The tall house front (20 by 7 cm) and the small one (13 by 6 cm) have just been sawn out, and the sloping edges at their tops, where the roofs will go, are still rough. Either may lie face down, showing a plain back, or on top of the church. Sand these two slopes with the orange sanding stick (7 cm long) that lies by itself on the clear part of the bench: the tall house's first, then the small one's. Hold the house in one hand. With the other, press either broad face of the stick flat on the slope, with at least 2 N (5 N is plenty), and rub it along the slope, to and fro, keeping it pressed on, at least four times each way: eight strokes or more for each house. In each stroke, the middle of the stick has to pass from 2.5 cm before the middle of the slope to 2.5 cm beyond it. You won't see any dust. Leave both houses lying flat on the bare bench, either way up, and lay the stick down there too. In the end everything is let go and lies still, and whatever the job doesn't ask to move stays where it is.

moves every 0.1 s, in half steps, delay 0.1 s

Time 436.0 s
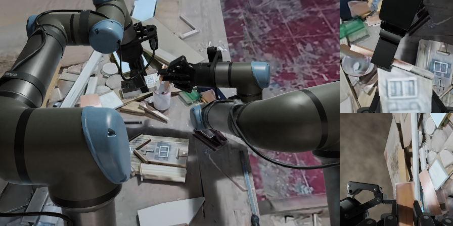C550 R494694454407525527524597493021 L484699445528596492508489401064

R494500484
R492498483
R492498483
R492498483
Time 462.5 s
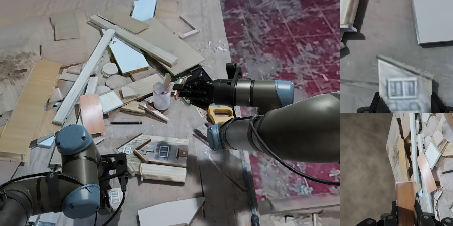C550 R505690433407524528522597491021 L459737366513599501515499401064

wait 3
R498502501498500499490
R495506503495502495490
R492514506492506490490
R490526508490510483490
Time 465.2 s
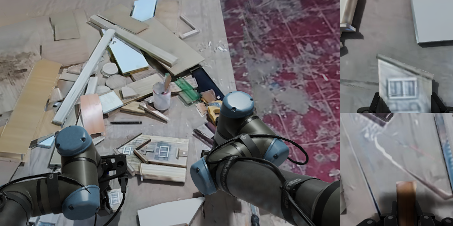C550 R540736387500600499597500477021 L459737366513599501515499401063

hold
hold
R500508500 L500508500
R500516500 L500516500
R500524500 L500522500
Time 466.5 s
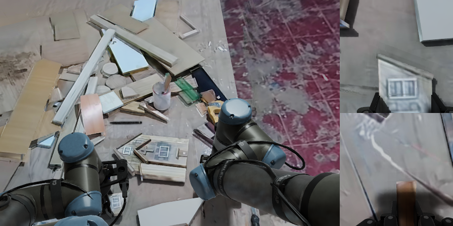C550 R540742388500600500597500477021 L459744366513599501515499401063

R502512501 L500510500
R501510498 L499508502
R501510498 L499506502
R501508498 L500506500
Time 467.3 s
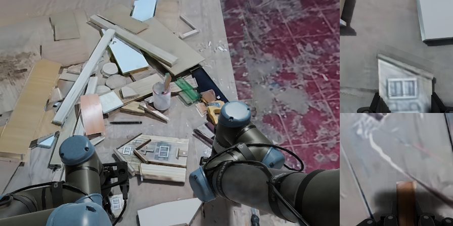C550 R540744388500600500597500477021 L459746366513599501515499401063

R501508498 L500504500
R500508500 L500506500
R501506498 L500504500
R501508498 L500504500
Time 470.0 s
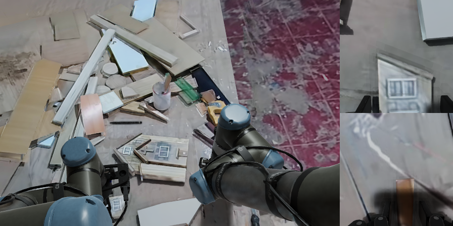C550 R540745387500600500597500477051 L459746366513599501515499401087

R500470500500500500536 L500474500
R500470500500500500524 L500472500
R500464500500500500512 L500466500
R500466500 L500468500
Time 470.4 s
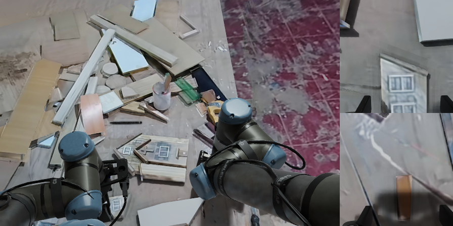C550 R540740387500600500597500477087 L459741366513599501515499401087

R500464500 L500468500
R504466499 L498468501
R508466500 L494468500
R510466501 L492468500
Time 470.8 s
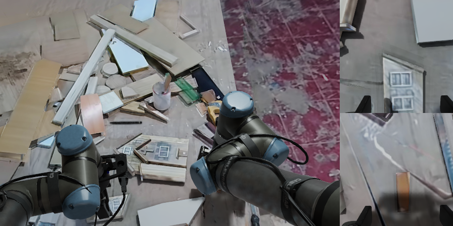C550 R541734387500600499597500477087 L458735366513599501515499401087

R510466501 L490468499
R510466501 L489468501
R510468501 L489470501
R510466501 L492470500
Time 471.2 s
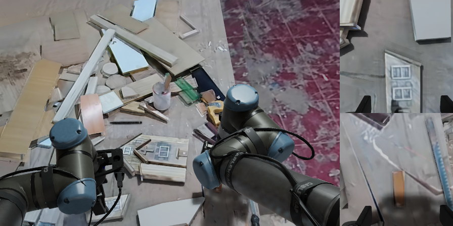C550 R542728388500600499597500477087 L456729366513599501515499401087

R513468499 L488470499
R516470500 L485470500
R518472501 L481472501
R518470501 L483474502
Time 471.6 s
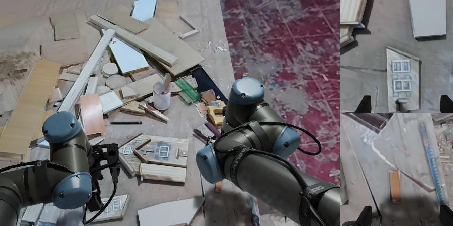C550 R545723388500600499597500477087 L454724366513599501515499401087

R519470499 L482474499
R519470499 L482472499
R519470499 L482472499
R520472501 L481474501
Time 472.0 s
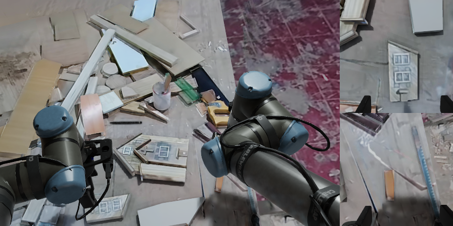C550 R548718387500600499597500477087 L451719366513599501515499401087

R523474500 L479476501
R525476500 L477476500
R525474500 L475476500
R525474500 L477478500
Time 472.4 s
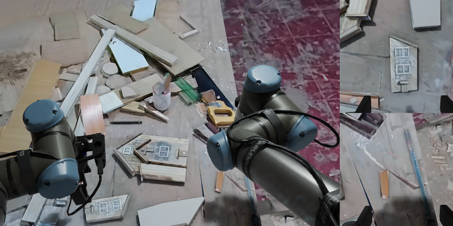C550 R552714388500600499597500477087 L447715366513599501515499401087

R523476500 L477478500
R525478499 L477480500
R527480499 L473480499
R529478500 L473482499
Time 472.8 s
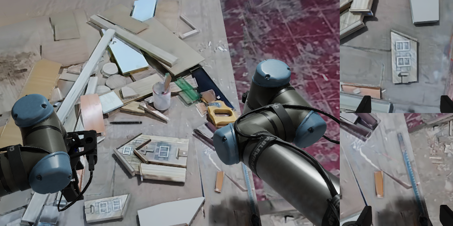C550 R557710388500600499597500477087 L442711366513599501515499401087

R518486501 L482488499
R508492500 L494496500
hold
hold
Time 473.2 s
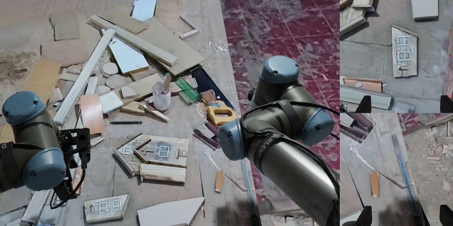C550 R559708388500600500597500477087 L440709366513599501515499401087

hold
hold
hold
hold
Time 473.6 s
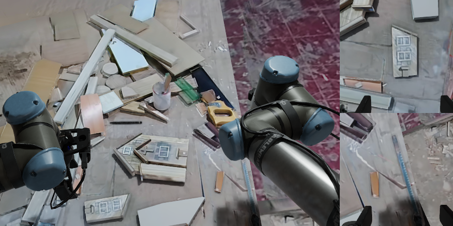C550 R559708388500600500597500477087 L440709366513599501515499401087

hold
hold
hold
hold
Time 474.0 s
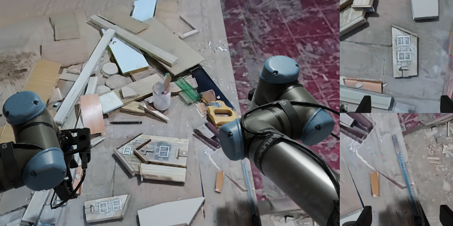C550 R559708388500600500597500477087 L440709366513599501515499401087

hold
hold
hold
hold
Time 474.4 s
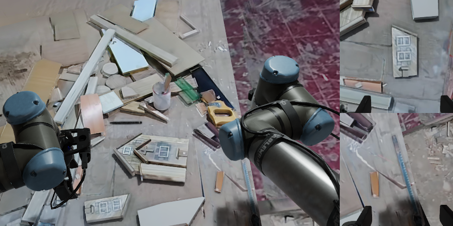C550 R559708388500600500597500477087 L440709366513599501515499401087

done
